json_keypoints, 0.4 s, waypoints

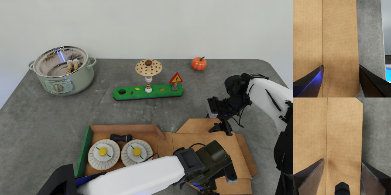R 421 -286 26, -1 33 -94, 100 1 -1, 49. L 198 -231 24, -3 -46 -89, -100 1 3, 48. Camera 73 -34 605, 65 0 -76, 0 -100 0
{"right": {"points": [421.6, -325.4, 139.2, 386.3, -286.1, 26.1, 455.1, -285.6, 25.7]}, "left": {"points": [201.5, -175.7, 130.5, 164.1, -230.5, 24.9, 232.4, -231.0, 23.0]}}

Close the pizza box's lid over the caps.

{"right": {"points": [369.2, -322.9, 152.9, 368.9, -281.2, 39.2, 401.6, -281.0, 44.0]}, "left": {"points": [243.7, -179.1, 147.9, 217.0, -234.8, 43.9, 247.8, -234.8, 40.6]}}
